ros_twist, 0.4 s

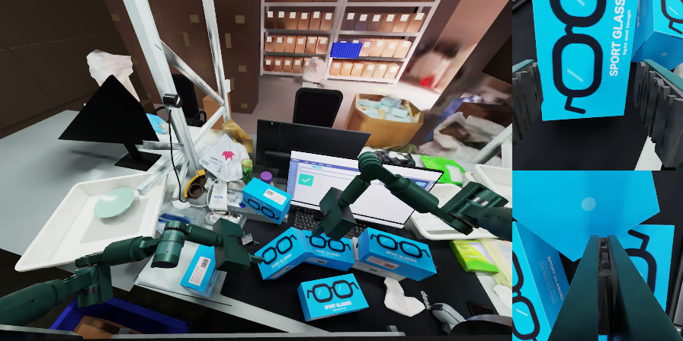R 350 -219 198, -15 33 -93, 96 -16 -21, 0. L 288 -2 186, 6 -70 -71, -95 -26 18, 51. Base. Camera 56 1 810, 72 0 -70, -1 -100 0

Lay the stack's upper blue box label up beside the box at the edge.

right_twist: {linear: {x: -0.011, y: 0.007, z: -0.006}, angular: {x: -0.23, y: -0.07, z: 0.06}}
right_gripper: {position: 0.000}
left_twist: {linear: {x: -0.011, y: 0.025, z: -0.062}, angular: {x: -0.08, y: -0.40, z: 0.23}}
left_gripper: {position: 0.050}
cmd_vel: {linear: {x: 0.000, y: 0.000}, angular: {z: -0.004}}
